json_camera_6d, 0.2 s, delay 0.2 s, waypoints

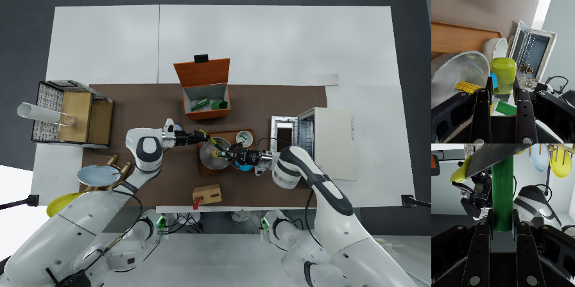R 34 48 647, -99 -14 7, -14 98 -12, 24. L -46 -27 698, 89 -3 46, 42 -32 -85, 30. Camera 874, 0 -9 -100
{"right": {"position": [0.034, 0.048, 0.647], "rotation": [0.049, 0.125, 0.991, -0.143, 0.983, -0.117], "gripper": 0.024}, "left": {"position": [-0.046, -0.027, 0.698], "rotation": [-0.169, -0.946, 0.276, 0.425, -0.323, -0.846], "gripper": 0.030}}

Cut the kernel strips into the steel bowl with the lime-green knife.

{"right": {"position": [0.036, 0.047, 0.642], "rotation": [0.049, 0.122, 0.991, -0.144, 0.983, -0.114], "gripper": 0.000}, "left": {"position": [-0.048, -0.032, 0.727], "rotation": [-0.167, -0.952, 0.256, 0.415, -0.304, -0.857], "gripper": 0.000}}
